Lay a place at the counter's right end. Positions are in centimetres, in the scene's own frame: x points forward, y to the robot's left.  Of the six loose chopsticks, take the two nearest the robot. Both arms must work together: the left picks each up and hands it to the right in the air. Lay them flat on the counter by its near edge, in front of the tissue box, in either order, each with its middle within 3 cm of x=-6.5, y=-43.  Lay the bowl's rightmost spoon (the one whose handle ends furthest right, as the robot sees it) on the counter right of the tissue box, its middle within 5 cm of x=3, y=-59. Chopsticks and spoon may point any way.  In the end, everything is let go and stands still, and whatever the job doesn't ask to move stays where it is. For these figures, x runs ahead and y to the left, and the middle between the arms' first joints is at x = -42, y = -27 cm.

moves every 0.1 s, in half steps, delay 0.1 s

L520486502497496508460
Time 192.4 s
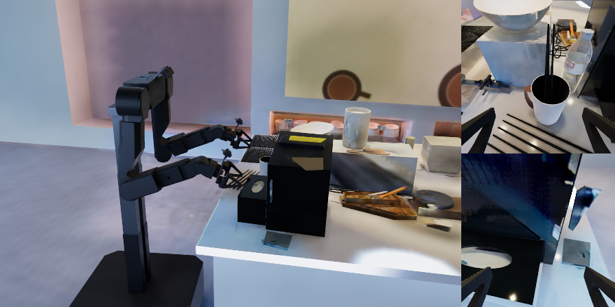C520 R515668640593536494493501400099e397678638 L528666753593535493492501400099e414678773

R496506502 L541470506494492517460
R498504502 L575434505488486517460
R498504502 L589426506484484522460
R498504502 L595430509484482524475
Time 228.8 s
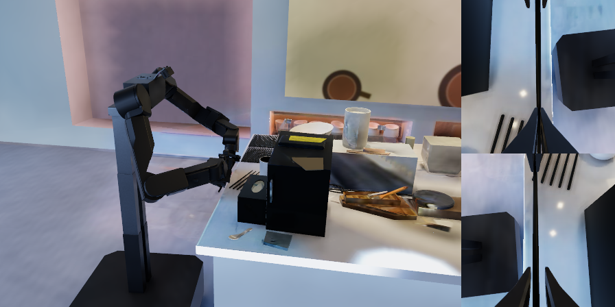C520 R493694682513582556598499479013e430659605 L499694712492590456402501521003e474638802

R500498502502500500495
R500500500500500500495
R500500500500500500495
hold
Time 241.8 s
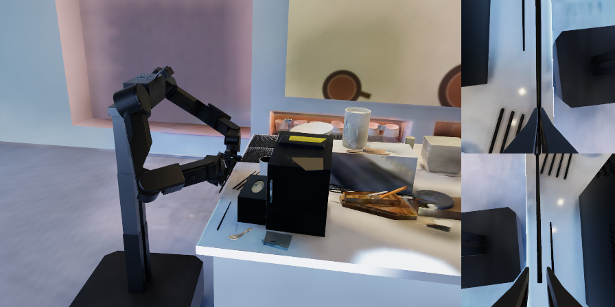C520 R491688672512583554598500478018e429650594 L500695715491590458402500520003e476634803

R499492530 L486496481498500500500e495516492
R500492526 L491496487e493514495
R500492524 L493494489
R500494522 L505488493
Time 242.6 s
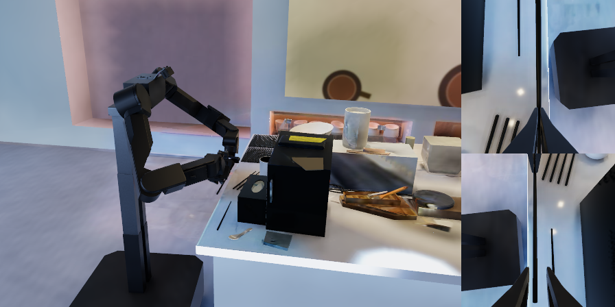C520 R491687675512582556598500479018e430651595 L498695713490590458402499520003e475636802

L504494498
L502496498
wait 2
R501508508500500500510
R501518514500500500510
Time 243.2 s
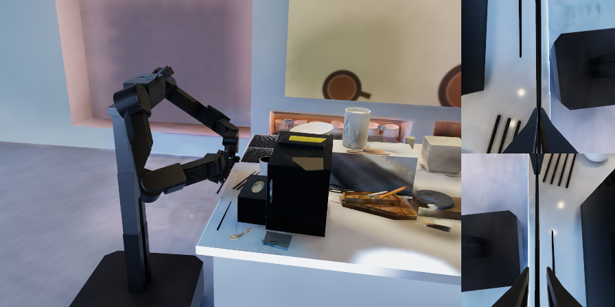C520 R491687676512582556598499480020e430652596 L498695713491590458402499521003e475636802

R502528520500500500506
R504532518
R501532512
R498526504
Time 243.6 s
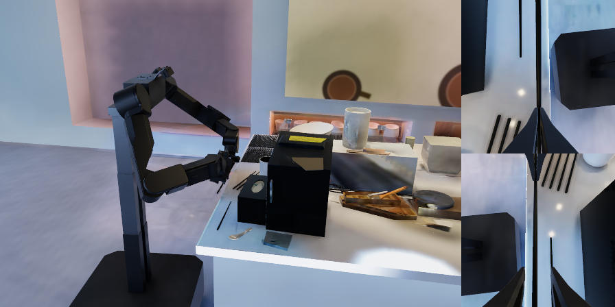C520 R492689680514581556598497480027e432654599 L498695713491590458402499521003e475636802

R496524502
R498524502
R497524506
R495524507
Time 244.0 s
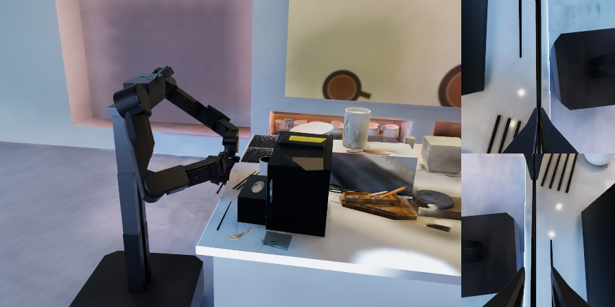C520 R493692682514581556598497480027e432655601 L498695713491590458402499521003e475636802

R495526507
R496524504
R496520500
R496514496
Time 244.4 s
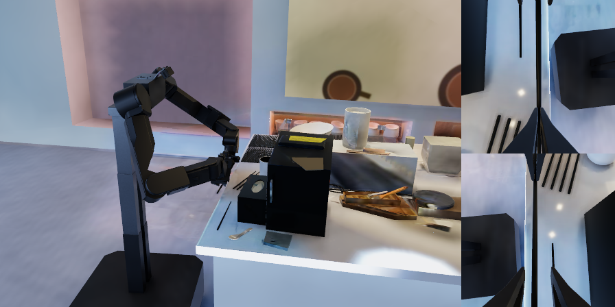C520 R493693683514581556598498480027e432657602 L498695713491590458402499521003e475636802

R495514494
R495514494
R495514494
R496510496
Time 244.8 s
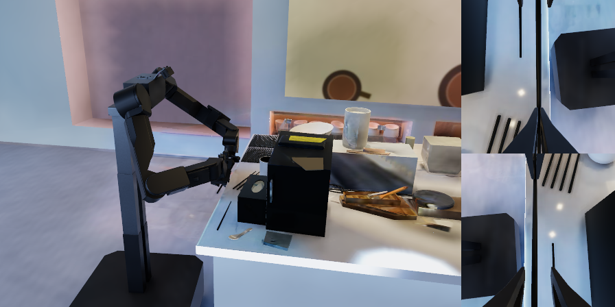C520 R493695683513582556598498480027e432657603 L498695713491590458402499521003e475636802

R498504498
hold
R500502498500500500495
R500502498500500500495
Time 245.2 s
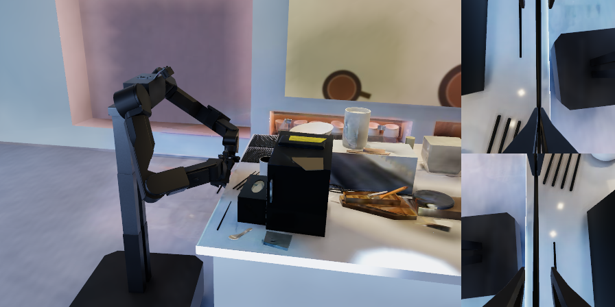C520 R492695683513582556598499480027e432657603 L498695713491590458402499521003e475636802

R500502498500500502492
R500500498500500500492
R500498500500500500492
R500498500500500500493
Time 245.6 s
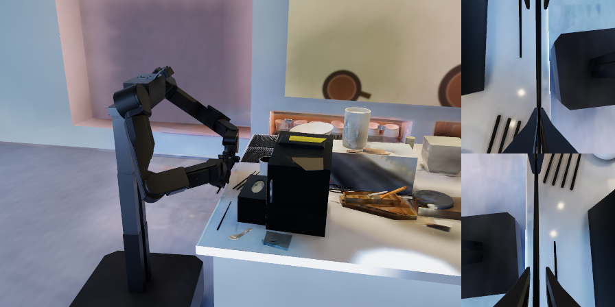C520 R492696683513582556598499479015e432657603 L498695713491590458402499521003e475636802

R500496500500500500495
R500498500500500500495
R500498500500500500495
hold
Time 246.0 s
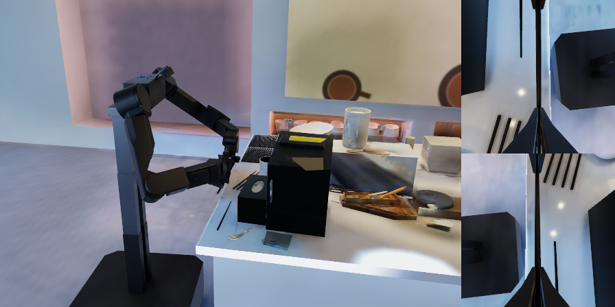C520 R492696683512582556598499480005e432657603 L498695713491590458402499520003e475636802

hold
hold
R502498500500500500506
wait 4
L500500502500500500521
L500500500500500500521
L502500502500500500514
hold
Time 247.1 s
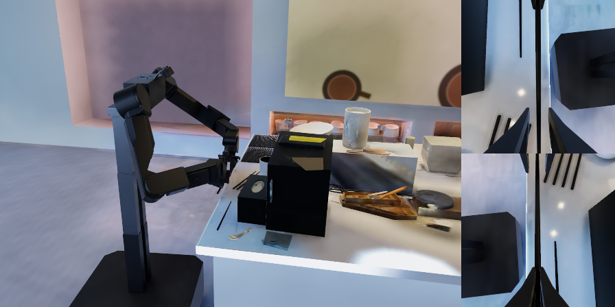C520 R492696683512582556598499480004e432657603 L498695713491590458402499521021e475636802

hold
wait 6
R494502474 L503492508
R489504447 L504482516
R486512419 L504476524
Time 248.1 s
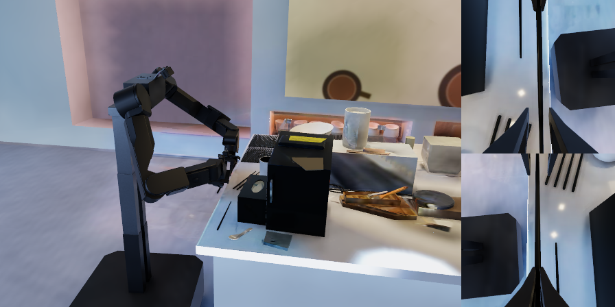C520 R491695682511581558598500482004e431656601 L498694713490590457402499521022e475635803

R487518401494504501500 L505474530
R489516407494504501500 L503474528
R493524410496504500500 L502474526
R497532406494504501500 L503476528
